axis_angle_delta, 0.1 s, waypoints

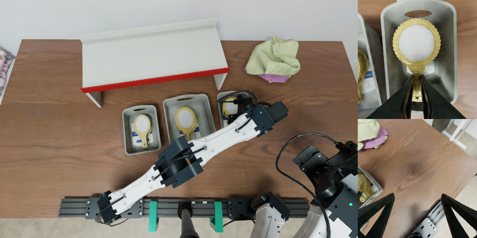R 141 -387 202, 43 -43 -79, -70 -72 1, 91. L 312 -197 69, 38 0 -92, 1 -100 0, 17. Camera 65 34 792, 34 -1 -94, 1 -100 1

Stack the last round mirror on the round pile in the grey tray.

right position: 0.1 -0.1 0.3; rotation: -0.17 -0.98 0.00 0.4; gripper: 9.1
left position: 0.1 0.0 1.6; rotation: -0.15 -0.98 0.14 3.1; gripper: 0.0
